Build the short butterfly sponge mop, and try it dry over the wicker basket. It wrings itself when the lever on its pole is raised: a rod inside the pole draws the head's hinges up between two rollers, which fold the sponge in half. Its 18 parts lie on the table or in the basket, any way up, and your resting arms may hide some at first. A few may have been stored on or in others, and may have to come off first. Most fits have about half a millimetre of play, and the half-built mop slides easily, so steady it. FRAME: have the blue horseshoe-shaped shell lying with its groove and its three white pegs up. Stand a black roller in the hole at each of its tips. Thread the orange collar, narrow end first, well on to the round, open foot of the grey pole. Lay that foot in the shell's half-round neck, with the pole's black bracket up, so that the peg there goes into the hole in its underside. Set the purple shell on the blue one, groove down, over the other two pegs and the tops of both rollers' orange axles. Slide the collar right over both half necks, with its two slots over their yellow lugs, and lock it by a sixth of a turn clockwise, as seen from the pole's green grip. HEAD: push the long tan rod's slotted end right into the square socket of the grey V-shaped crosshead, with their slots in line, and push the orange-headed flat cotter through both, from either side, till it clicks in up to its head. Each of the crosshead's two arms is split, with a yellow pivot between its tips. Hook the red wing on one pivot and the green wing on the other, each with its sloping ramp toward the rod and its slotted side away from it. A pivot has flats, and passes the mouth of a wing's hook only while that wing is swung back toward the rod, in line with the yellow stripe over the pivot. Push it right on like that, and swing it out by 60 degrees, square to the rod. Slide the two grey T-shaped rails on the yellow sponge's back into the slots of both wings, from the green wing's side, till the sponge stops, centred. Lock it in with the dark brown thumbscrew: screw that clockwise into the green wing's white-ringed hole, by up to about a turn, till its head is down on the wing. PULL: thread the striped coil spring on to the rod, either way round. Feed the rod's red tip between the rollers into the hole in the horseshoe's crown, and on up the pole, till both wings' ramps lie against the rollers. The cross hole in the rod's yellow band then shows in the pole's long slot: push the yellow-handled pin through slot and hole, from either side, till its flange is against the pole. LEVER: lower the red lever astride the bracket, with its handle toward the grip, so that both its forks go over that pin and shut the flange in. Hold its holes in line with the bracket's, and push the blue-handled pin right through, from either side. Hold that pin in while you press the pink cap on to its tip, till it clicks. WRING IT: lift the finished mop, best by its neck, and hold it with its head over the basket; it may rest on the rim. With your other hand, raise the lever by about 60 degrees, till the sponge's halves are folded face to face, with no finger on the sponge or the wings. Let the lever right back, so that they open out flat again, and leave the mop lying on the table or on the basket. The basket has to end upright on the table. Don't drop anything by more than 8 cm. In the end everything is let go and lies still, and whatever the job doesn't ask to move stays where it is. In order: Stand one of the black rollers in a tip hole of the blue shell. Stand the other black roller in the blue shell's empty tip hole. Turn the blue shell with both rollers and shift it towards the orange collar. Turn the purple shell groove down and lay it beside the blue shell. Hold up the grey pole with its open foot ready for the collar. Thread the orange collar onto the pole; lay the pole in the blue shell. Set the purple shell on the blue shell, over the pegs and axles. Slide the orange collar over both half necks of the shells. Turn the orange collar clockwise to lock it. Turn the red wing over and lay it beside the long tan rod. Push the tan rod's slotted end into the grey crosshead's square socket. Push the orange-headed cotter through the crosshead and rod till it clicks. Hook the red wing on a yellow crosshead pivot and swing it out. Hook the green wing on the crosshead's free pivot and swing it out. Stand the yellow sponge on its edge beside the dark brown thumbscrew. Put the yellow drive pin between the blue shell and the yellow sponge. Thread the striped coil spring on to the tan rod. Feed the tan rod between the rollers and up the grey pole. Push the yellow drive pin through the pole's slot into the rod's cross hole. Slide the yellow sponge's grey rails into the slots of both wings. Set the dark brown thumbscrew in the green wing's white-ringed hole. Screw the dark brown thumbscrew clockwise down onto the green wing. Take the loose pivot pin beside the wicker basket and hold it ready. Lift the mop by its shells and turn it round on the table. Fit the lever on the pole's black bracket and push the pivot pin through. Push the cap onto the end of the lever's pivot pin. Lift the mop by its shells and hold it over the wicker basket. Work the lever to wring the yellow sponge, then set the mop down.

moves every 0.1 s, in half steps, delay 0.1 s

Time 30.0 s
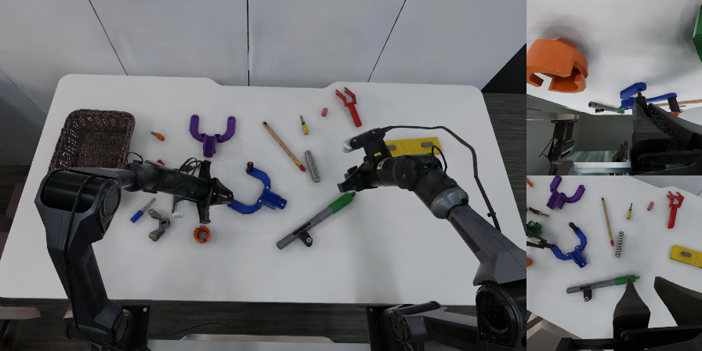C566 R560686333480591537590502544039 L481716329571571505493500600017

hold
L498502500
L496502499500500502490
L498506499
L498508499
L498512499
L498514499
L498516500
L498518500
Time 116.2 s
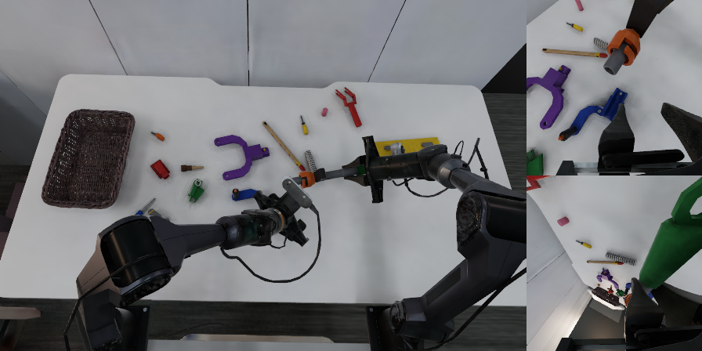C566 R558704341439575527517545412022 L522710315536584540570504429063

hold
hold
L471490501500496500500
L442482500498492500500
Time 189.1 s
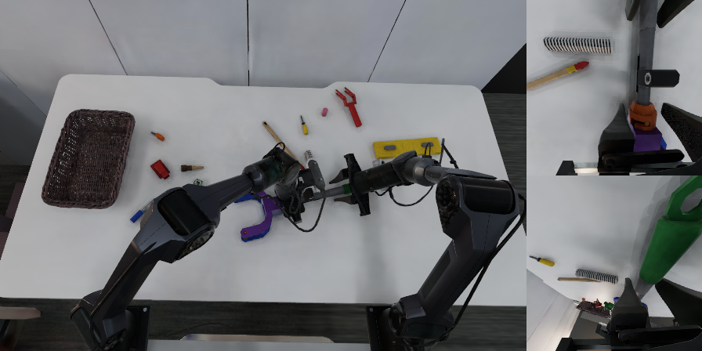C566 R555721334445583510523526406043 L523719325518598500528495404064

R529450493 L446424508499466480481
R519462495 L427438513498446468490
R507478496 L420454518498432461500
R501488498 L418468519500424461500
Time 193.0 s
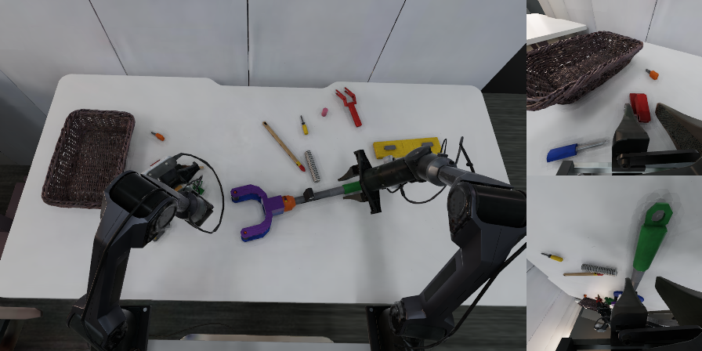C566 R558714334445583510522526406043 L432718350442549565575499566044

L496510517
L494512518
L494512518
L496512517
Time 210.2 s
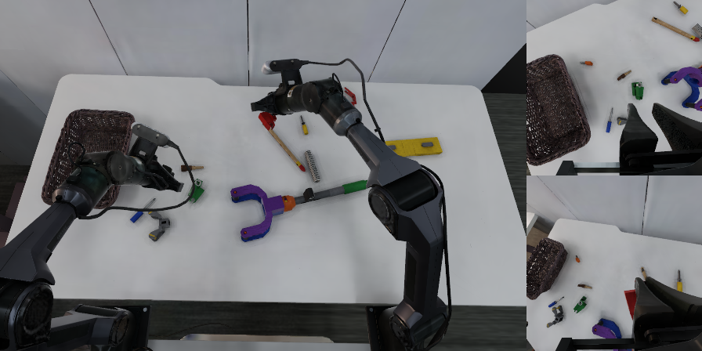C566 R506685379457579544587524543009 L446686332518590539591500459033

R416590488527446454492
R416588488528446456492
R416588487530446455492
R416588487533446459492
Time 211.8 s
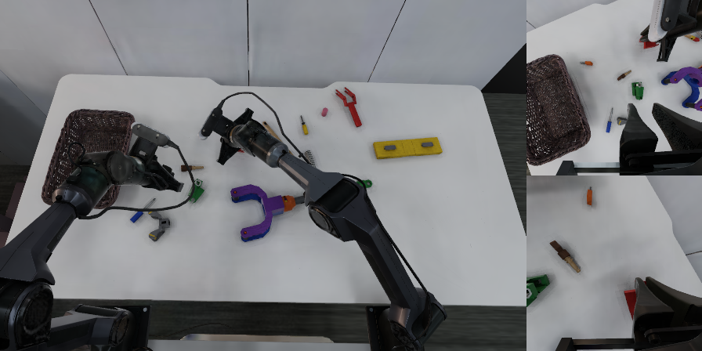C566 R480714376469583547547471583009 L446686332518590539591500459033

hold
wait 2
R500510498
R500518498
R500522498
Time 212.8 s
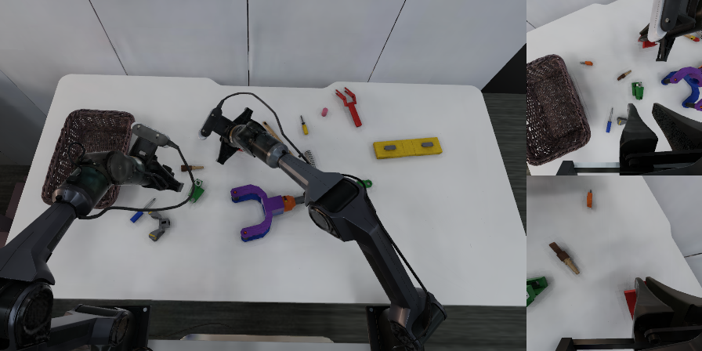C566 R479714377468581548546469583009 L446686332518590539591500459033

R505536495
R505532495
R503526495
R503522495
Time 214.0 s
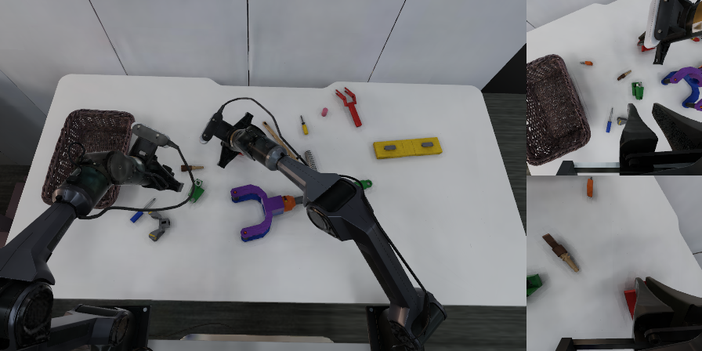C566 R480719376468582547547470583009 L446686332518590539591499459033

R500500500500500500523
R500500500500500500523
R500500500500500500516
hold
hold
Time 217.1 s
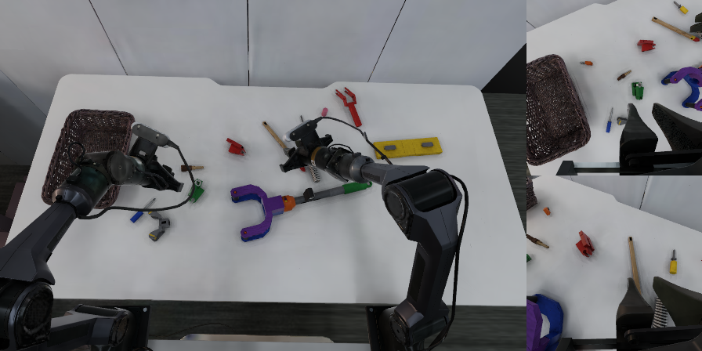C566 R526716367457571556580501560035 L446686332518590539591499459033

hold
hold
R493516512
R487528520
R486532524499500502500
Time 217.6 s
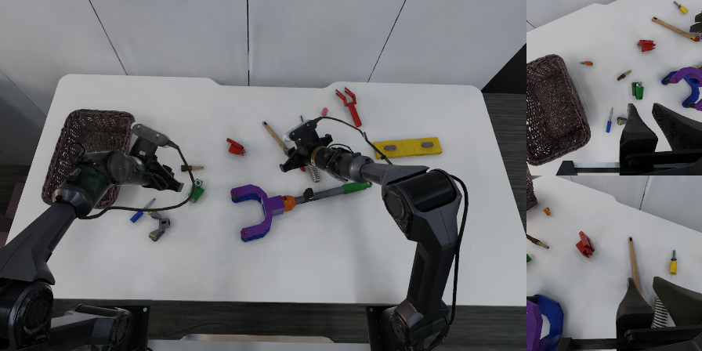C566 R525716368457571556580501560035 L446686332518590539591499459033

R485532522
R487528522
R488524519
R489518515
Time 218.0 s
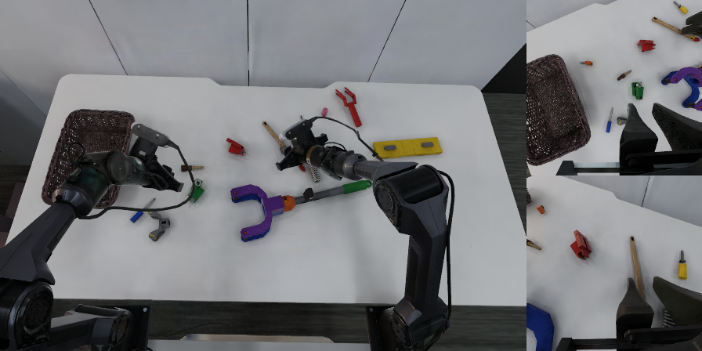C566 R523721371457571556580502560035 L446686332518590539591499459033

R491516513
R491516513
R491516515
R491518513
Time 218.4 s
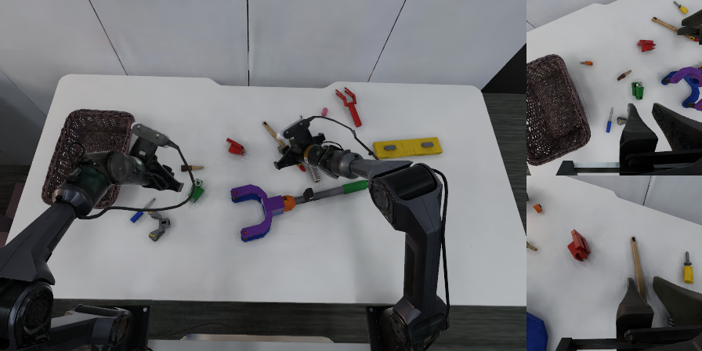C566 R522723373456571556580502560035 L446686332518590539591499459033

R493516512
R494512508
R497510505
R499508504
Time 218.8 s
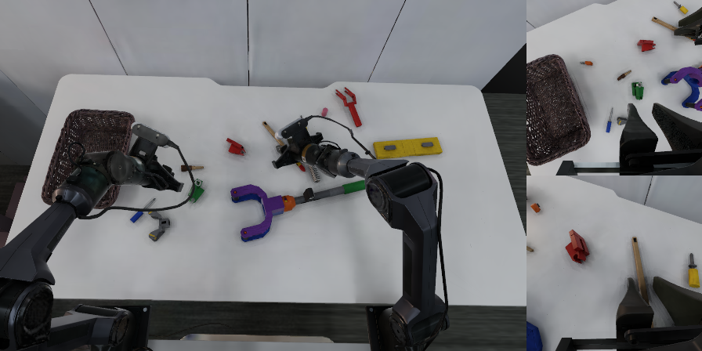C566 R521724374456570556580502560035 L446686332518590539591499459033

R499508504
R499508504
R500506502
R502506500
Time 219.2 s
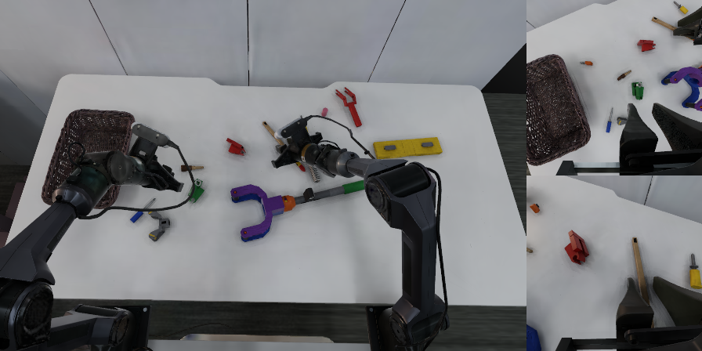C566 R521724374456570556580502560035 L446686332518590539591499459033

R502504500
hold
hold
hold
R502500500500500500465
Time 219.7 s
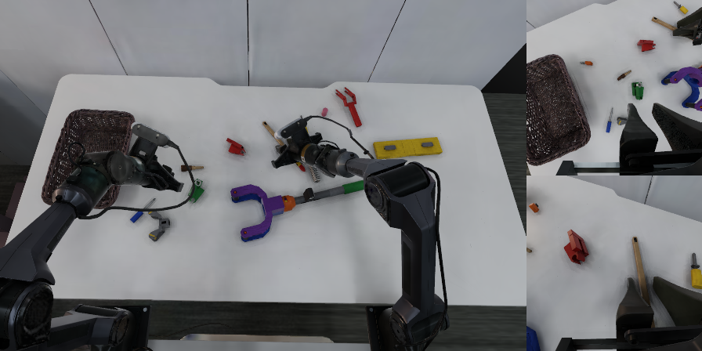C566 R521725374456570556580502560035 L446686332518590539591499459033

R502500500500500500465
R502500500500500500480
R502500500500500500492
R502500500500500500492
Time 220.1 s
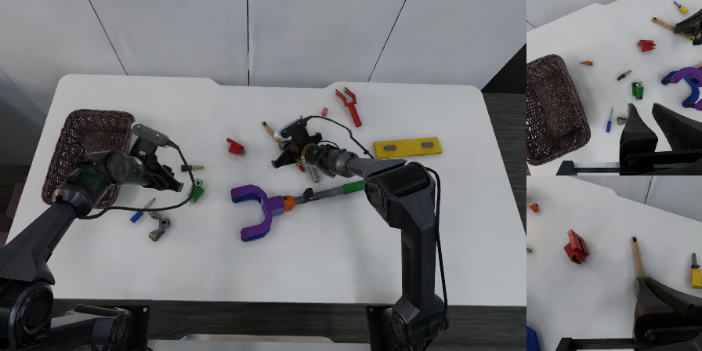C566 R521725374456570556580502560009 L446686332518590539591499459033

R500500500500500500492
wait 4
L498512492491474488514
L496524483482450478514
L492534475474430472506
L492540467469424469500
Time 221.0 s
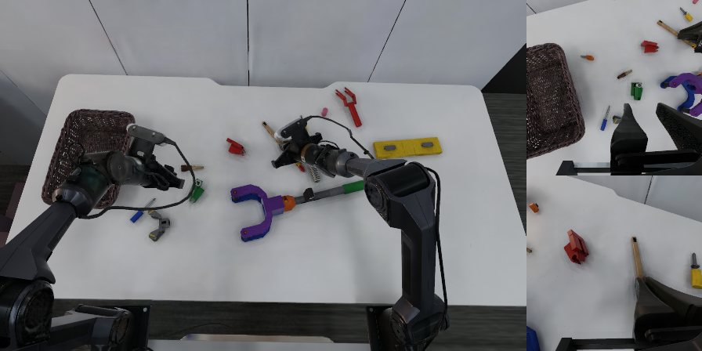C566 R521725374456570556580502560009 L445687331518591537596492473046

L491542465467422469500
L491540465467422469500
L493540465468422471500
L492540463466422474500
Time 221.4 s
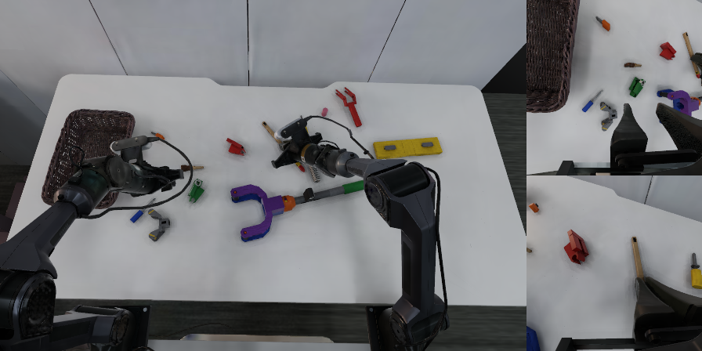C566 R521725374456570556580502560009 L444693327519594530593473524046

L492542463466422474500
L492542463467420475500
L492540463465420478500
L492538463465420478500
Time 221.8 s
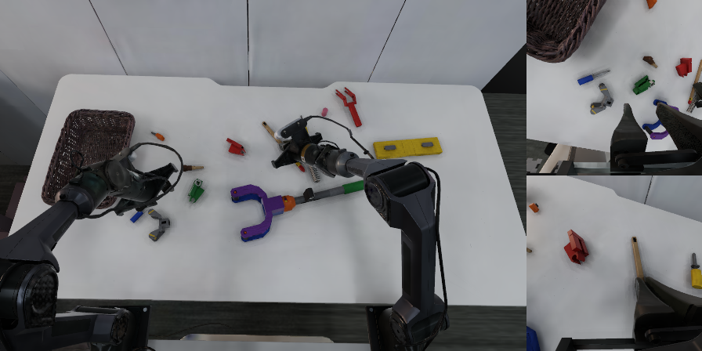C566 R521725374456570556580502560009 L442698324520595523573469561046

L491538463466420480500
L492540461464420480500
L494540460463420483500
L494538460463420483500
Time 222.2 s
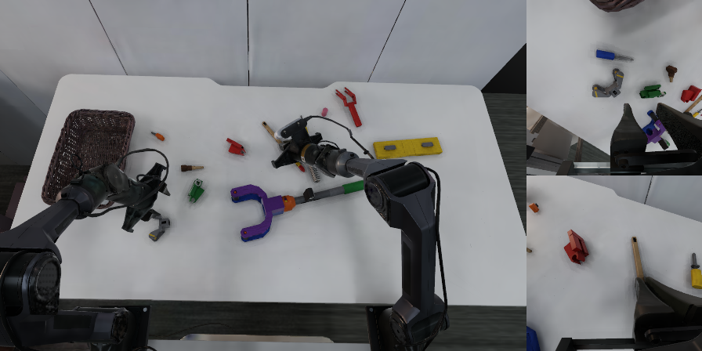C566 R521725374456570556580502560009 L440704320522596516535477591046

L494538460463420485500
L494538460461420485500
L498526468471446491500
L500516477482472494500
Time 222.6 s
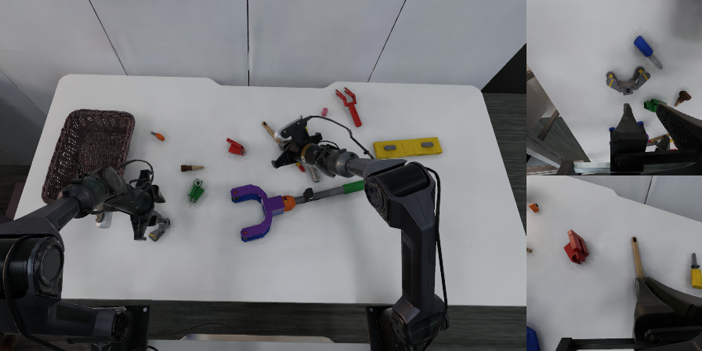C566 R521725374456570556580502560009 L438709316524597509491493599046

L501508481491490498500
L502506483494496500500
L502506483494498500500
L502506485
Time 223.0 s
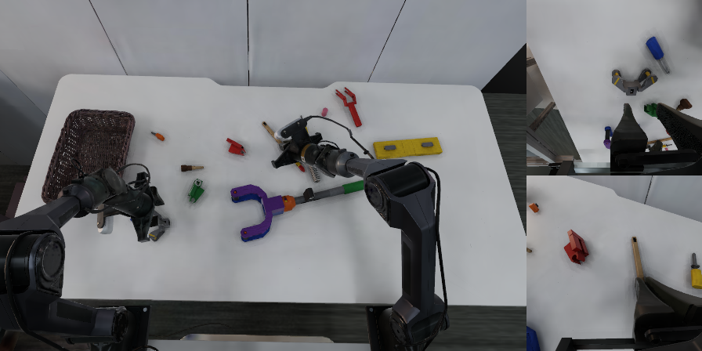C566 R521725374456570556580502560009 L438710315525597507483497599046

L501504487
L500502492
L500502494
hold
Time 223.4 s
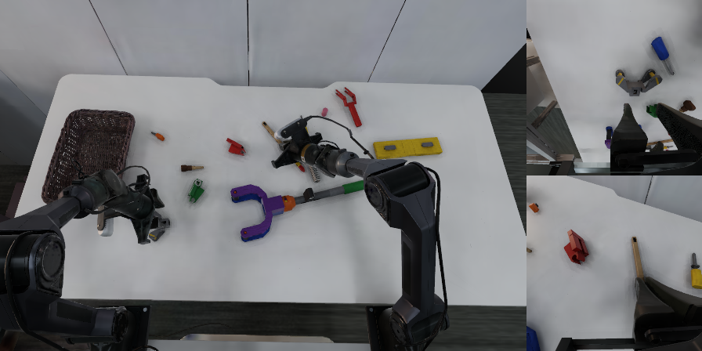C566 R521725374456570556580502560009 L438711314525597506482499598046

hold
hold
hold
L504520501
L511538501
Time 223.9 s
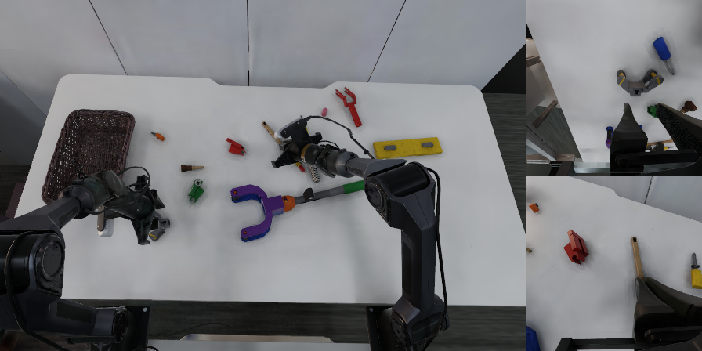C566 R521725374456570556580502560009 L438711313525597505482500598046

L511542503
L512538507
L511532510
L510528508
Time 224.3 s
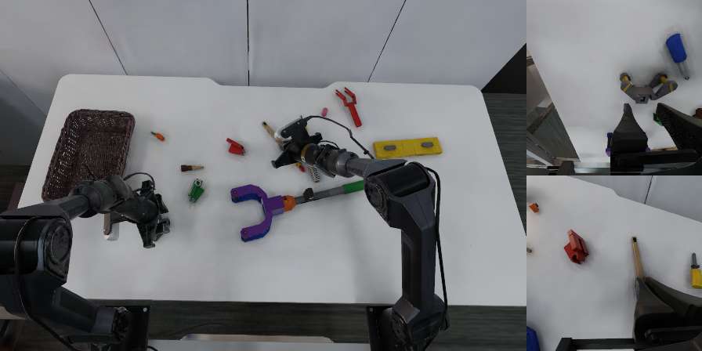C566 R521725374456570556580502560009 L440718313525597504482501598046

L506520509
L506516509
L506516507
L506518507
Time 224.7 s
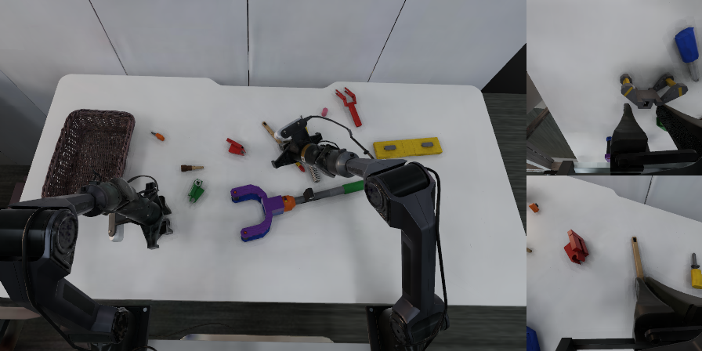C566 R521725374456570556580502560009 L441721313525597504482501598046

L506518507
L504516507
L503510505
L501506506
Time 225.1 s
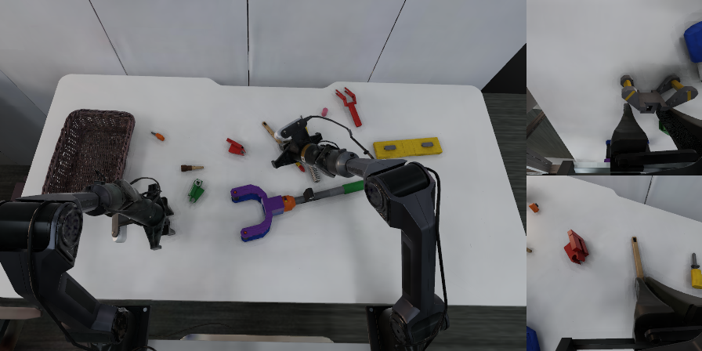C566 R521725374456570556580502560009 L442724313525597504482501598046

L501502506
L501502506
L501500506
L500500506
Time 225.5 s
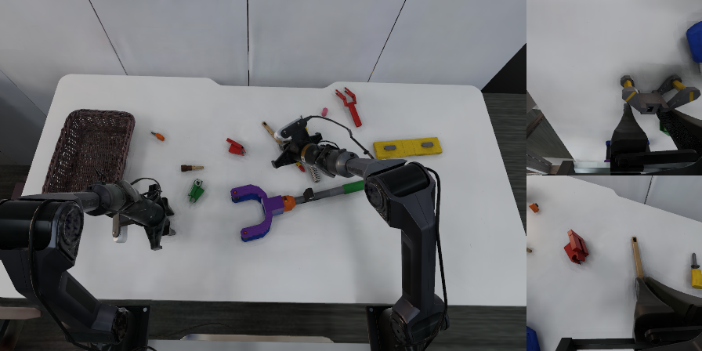C566 R521725374456570556580502560009 L442724313525597504482501598046

L499500504
hold
hold
L500500500500500500460
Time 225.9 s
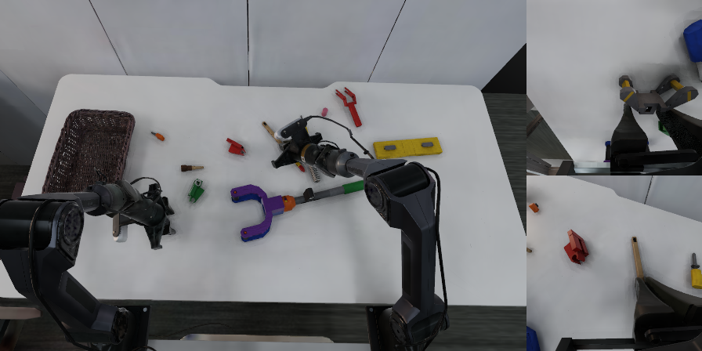C566 R521725374456570556580502560009 L442724314525597505482500598046

L500500500500500500460
L500500500500500500470
L500500500500500500490
hold
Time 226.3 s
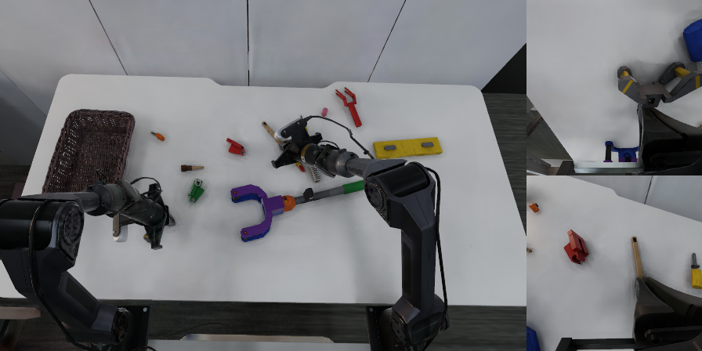C566 R521725374456570556580502560009 L442724314525597505482499598000

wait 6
L500500500500500500540
L500500500500500500540
L500500500500500500534
L500500500500500500514
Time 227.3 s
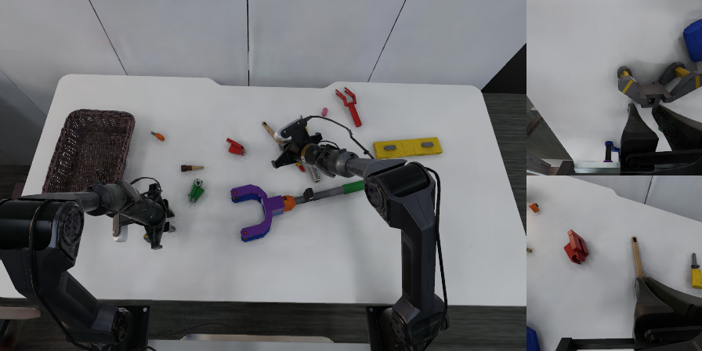C566 R521725374456570556580502560009 L442724314525597505482499598037

hold
hold
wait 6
L493476498
L487454497
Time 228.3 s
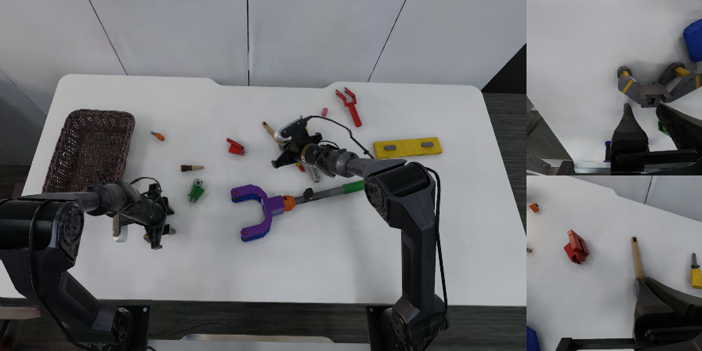C566 R521725374456570556580502560009 L442724314525597505482499598046

L483428496
L476414496
L482436501
L488464501
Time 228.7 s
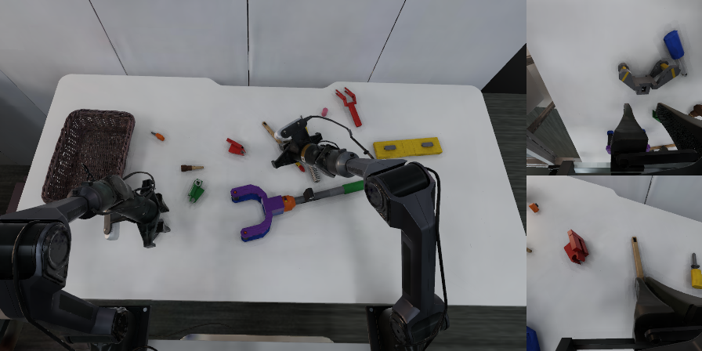C566 R521725374456570556580502560009 L439713313526597505483500599046

L492484502
L495488503
L495488505
L495490505
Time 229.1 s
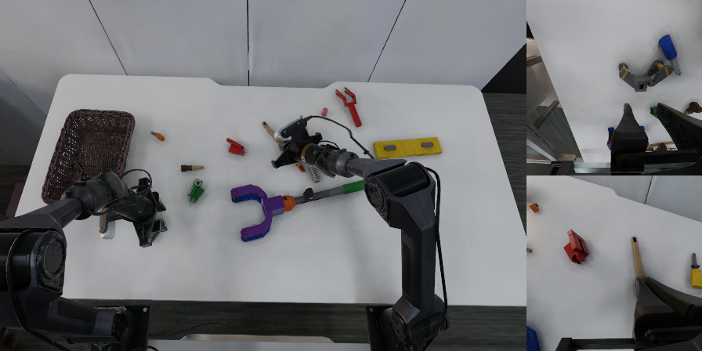C566 R521725374456570556580502560009 L439712312526597504483500598046

L497494505
hold
hold
hold
